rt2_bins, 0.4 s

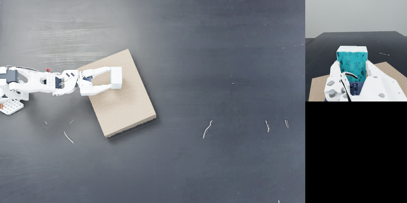R 305 21 128, 100 5 -4, 5 -100 -3, 39. Camera 398 -322 1422, 2 21 -98, 100 -1 2

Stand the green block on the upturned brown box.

0 130 111 111 124 115 111 255
